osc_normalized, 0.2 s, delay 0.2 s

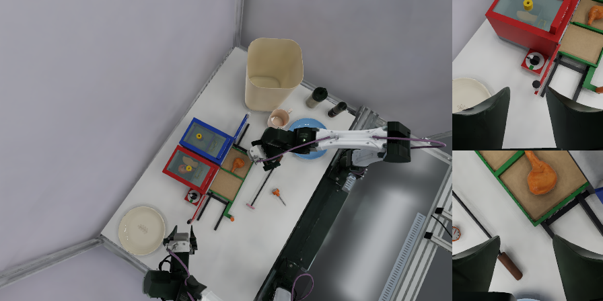R 351 -94 94, 34 55 -76, 84 -54 -2, 74. L 461 295 192, 52 -74 -43, -84 -54 -8, 50. Camera 405 95 986, 10 -15 -98, -84 -54 0

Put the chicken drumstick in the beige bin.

[0.056, 0.051, 0.006, -0.033, 0.012, -0.088, -0.73, 0.022, -0.034, -0.029, 0.000, 0.000, 0.000, -0.15]
